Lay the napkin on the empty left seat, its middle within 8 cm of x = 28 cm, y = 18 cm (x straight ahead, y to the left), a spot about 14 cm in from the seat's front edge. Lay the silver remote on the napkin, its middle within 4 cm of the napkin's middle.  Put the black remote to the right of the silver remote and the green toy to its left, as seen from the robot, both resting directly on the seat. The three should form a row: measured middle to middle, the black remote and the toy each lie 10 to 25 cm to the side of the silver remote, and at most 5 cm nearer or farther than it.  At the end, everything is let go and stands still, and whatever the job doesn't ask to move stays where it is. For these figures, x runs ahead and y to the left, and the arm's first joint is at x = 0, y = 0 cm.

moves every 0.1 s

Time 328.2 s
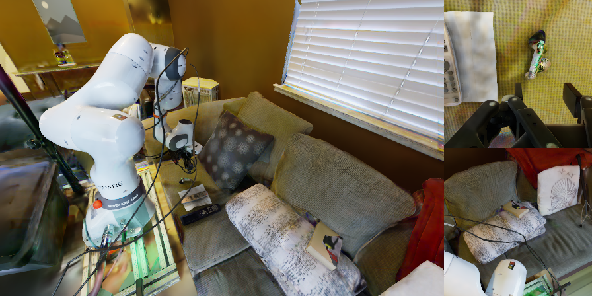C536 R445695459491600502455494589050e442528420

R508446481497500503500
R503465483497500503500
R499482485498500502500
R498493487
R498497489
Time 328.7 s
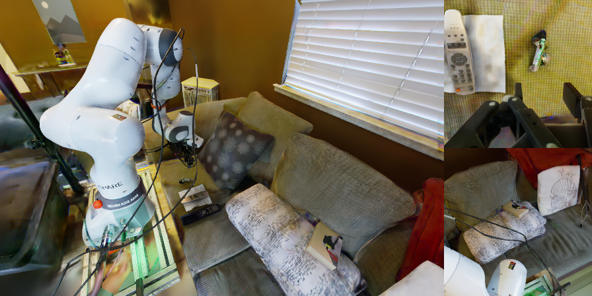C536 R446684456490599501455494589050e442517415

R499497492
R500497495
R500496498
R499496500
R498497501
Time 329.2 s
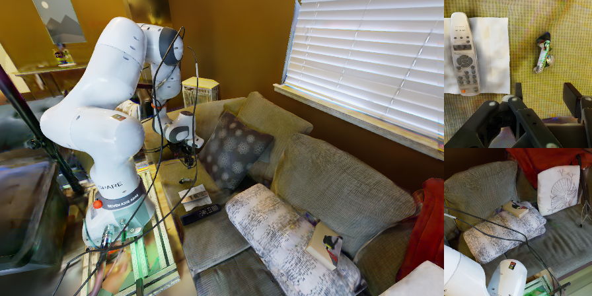C536 R447683455489599500455495589050e443516414

R497499501
R498500501
hold
hold
hold
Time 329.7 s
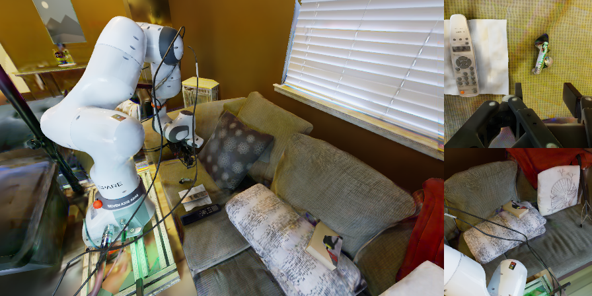C536 R446683455488599500455495589050e443516414

hold
hold
hold
hold
hold
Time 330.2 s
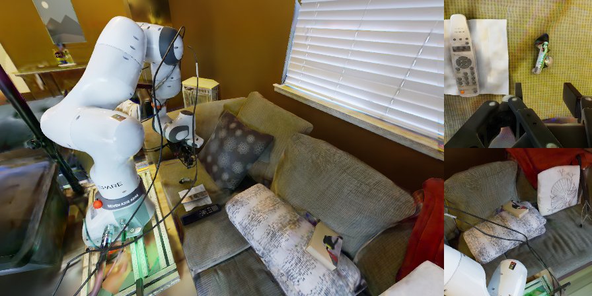C536 R446683455488599500455495589050e443516414

hold
hold
hold
hold
hold
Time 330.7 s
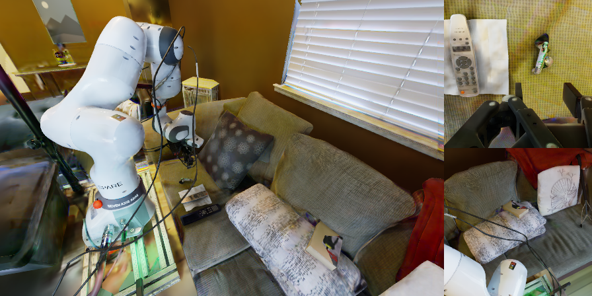C536 R446683455488599500455495589050e443516414

done
